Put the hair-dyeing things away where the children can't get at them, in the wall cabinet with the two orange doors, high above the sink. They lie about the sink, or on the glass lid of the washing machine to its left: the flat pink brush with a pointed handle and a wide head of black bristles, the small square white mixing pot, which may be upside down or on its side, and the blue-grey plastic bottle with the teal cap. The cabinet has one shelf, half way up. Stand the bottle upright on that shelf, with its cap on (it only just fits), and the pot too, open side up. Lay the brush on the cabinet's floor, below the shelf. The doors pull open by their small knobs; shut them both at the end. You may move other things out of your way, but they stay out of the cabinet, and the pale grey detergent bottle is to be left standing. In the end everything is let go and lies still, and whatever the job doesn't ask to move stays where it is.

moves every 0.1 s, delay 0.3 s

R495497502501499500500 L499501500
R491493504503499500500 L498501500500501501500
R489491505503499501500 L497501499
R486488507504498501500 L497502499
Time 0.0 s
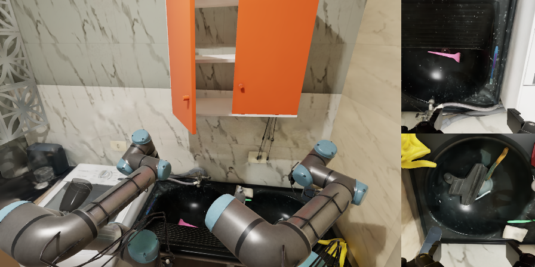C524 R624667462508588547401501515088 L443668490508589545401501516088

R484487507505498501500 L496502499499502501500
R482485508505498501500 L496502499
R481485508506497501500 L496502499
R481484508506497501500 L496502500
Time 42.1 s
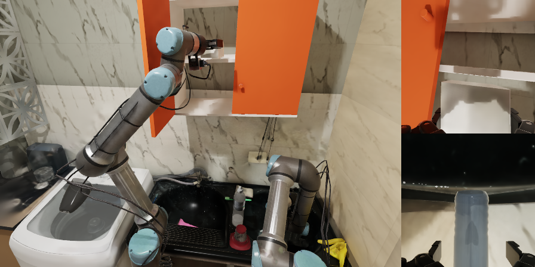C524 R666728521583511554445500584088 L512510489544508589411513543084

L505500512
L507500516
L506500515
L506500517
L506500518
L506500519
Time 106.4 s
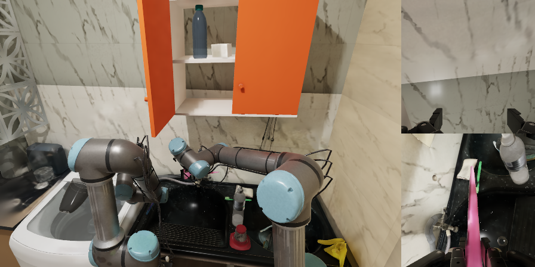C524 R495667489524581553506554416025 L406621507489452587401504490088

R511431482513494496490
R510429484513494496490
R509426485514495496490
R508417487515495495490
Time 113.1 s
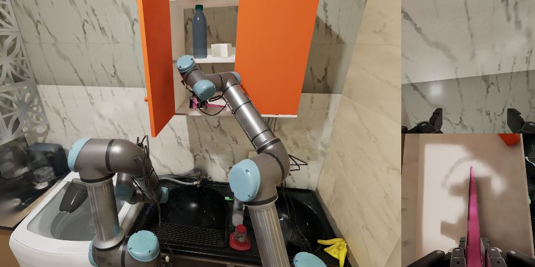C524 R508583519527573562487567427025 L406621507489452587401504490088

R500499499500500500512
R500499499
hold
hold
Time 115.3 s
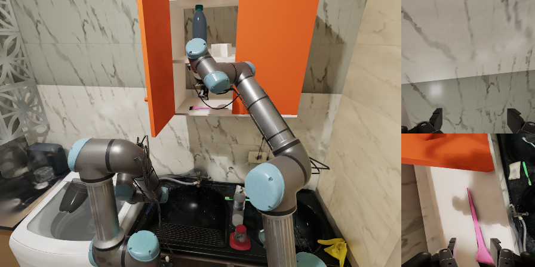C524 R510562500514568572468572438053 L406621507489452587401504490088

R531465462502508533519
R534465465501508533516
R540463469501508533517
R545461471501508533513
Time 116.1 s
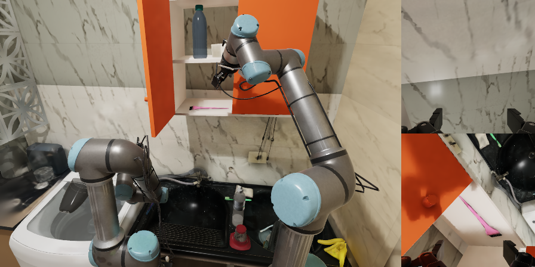C524 R525545482486565575428545448083 L406621507489452587401504490088

R554456472500511531500
R552457472501511530500
R542464477501510525500
R532471481501508520500
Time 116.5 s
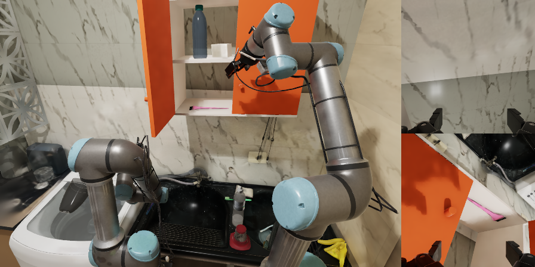C524 R538534475476559577414524454088 L406621507489452587401504490088

R521481487501506514500
R512488492501504508500
R506493495501502504500
R503497497
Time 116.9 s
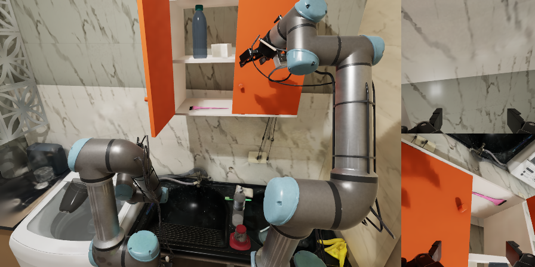C524 R549526469470552580408505462088 L406621507489452587401504490088

R501498498
R501499498
hold
hold
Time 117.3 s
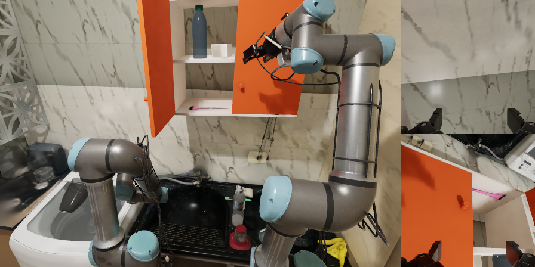C524 R551523468469550581407500464088 L406621507489452587401504490088

hold
hold
hold
L504495496502501502493
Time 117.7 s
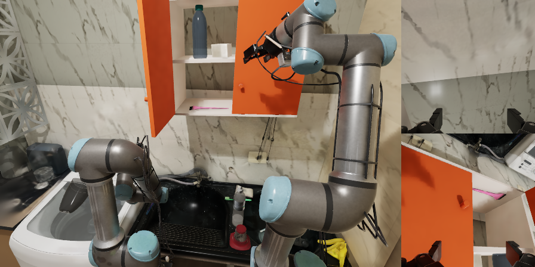C524 R551523467469550581407500464088 L406621507489452587401504490088

L508491492504502503493
L518478482509505507472
L527467473514508511472
L536457464518511514460
L542451458521512517460
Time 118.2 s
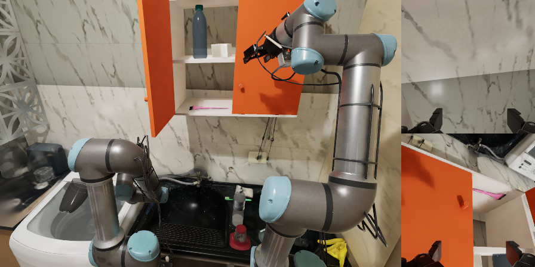C524 R551523467469550581407501464088 L406621506491450586400504491086

L546449454523513518460
L548448451524513519460
L550448450525513520460
L551449450525513520460
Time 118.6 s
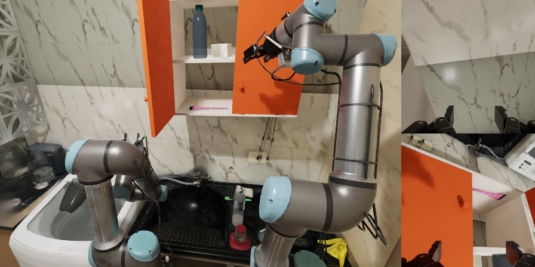C524 R551523467469550581407501464088 L414612498503439579400494499055

L554448450525514520466
L557448451525514519477
L562447455523514517487
L565446458521514516500
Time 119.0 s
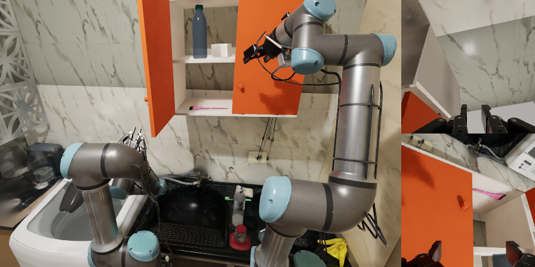C524 R551523467469550581407501464088 L425599486521426564403479508019

L551459469516510511500
L546463476512508508500
L541466481509506506500
L533472486506504504500
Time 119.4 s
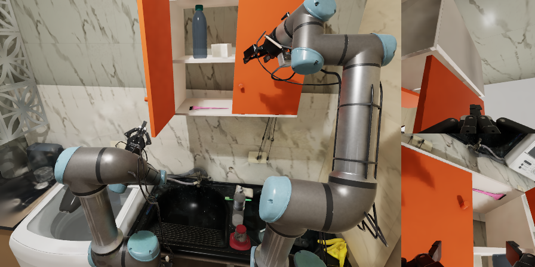C524 R551523467469550581407501464088 L439587475539419545408463513000

L526477489503503503500
L523485492
L521491493500501500500
L521495494499501499500
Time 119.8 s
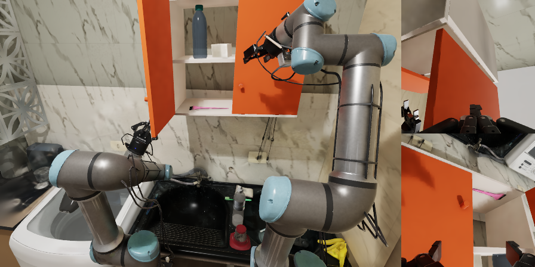C524 R551523467469550581407501464088 L449578470545418535411457515000

L522498495
L522499496498501498500
L523500497498501498500
L523500498497501498500
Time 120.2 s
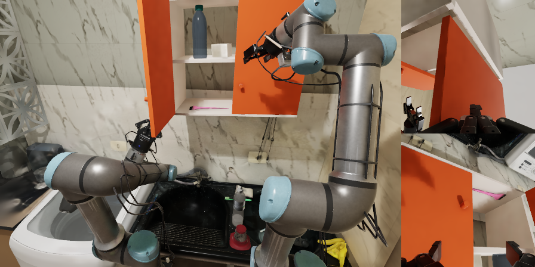C524 R551523467469550581407501464088 L454575468546418534411456516000

L523500498497501498500
L523501499497501498500
L522501500497501498500
L521501501498500498500
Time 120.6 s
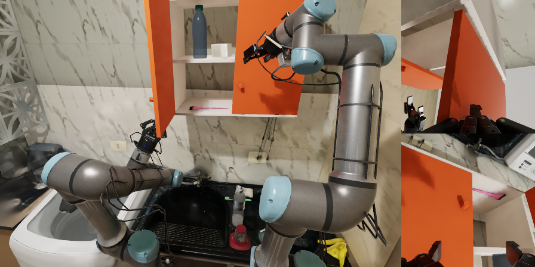C524 R551523467469550581407501464088 L460575467545418535411458517000

L521501502498500498500
L521500502498500498500
L521500503
L521500503497501499500
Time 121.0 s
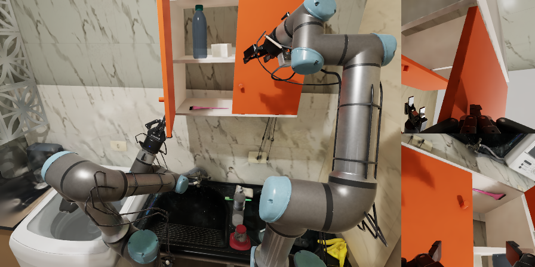C524 R551523467469550581407501464088 L465575467544418537410460519000

L520500504497501499500
L520501504497501498500
L520501505497501498500
L520501506498501498500
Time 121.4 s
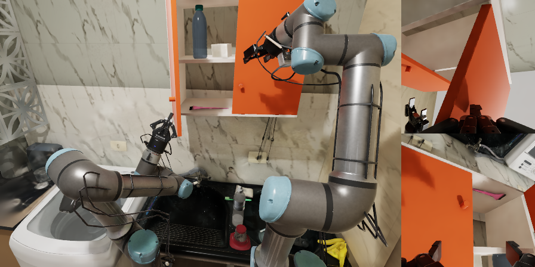C524 R551523467469550581407501464088 L470575468543418538410462519000

L520500507
L520500508498501498500
L520500508
L520500509497501498500
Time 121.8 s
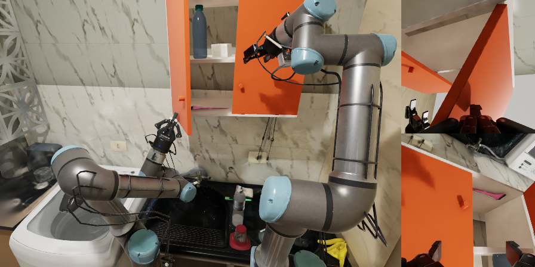C524 R551523467469550581407501464088 L475575468542418540409464521000

L520500509497501498500
L520500510497501498500
L519500511498501498500
L519500511498500498500
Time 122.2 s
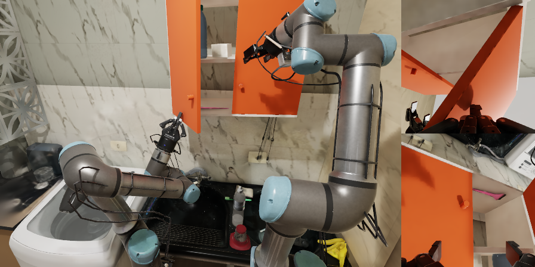C524 R551523467469550581407501464088 L479575470541419541409465522000

L519500512
L518500513498500498500
L518500513
L517500514497501498500
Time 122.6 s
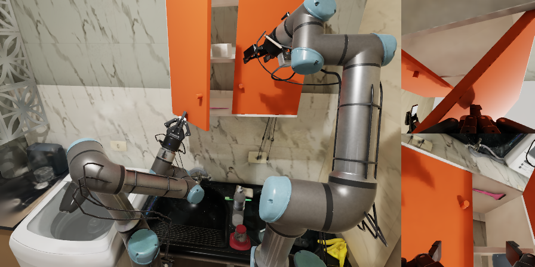C524 R551523467469550581407501464088 L484575473540419542409467524000

L517499515497501498500
L517499515497501498500
L516500516497501498500
L516500517498501498500
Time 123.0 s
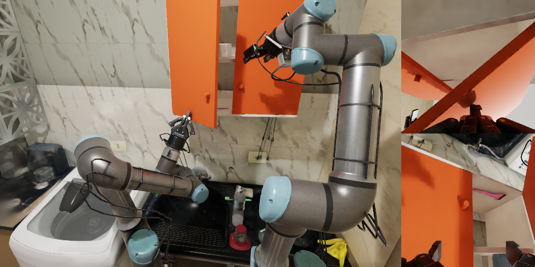C524 R551523467469550581407501464088 L488576476539419544408469524000

L515500517498501498500
L515500518
L514500518498501498500
L513500519498501498500
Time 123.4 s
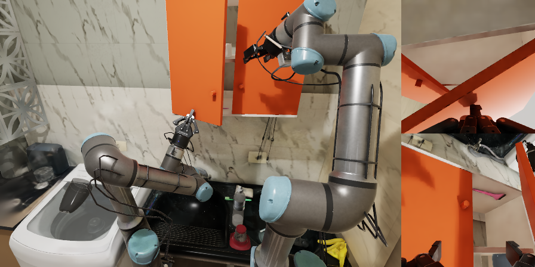C524 R551523467469550581407501464088 L492575479538420545408471526000

L512500519497501498500
L509500515
L508500515
L508500514
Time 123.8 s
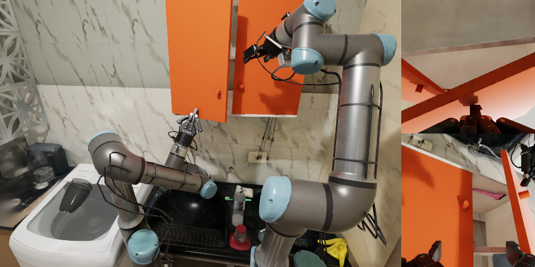C524 R551523467469550581407501464088 L496575483538420546408472527000

L507500514499500499500
L507500513
L506500513499500499500
L505500512498501499500
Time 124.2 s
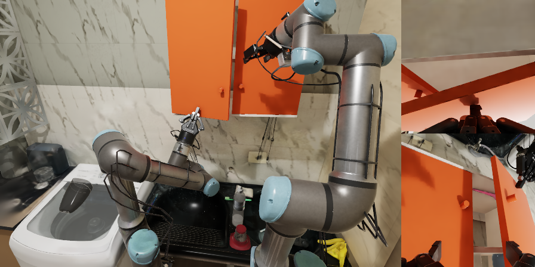C524 R551523467469550581407501464088 L498575487537420548408474528000

L505500511
L504500508
L503500508
L503500507
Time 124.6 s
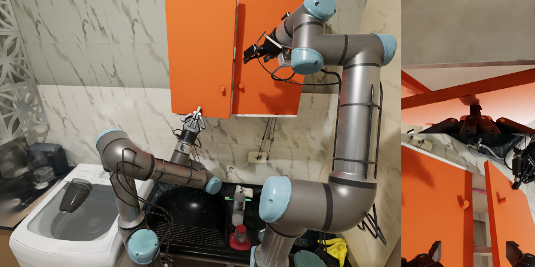C524 R551523467469550581407501464088 L499575490536420548407475528000

L503500507499500499500
L503500507
L503500507
L502500507
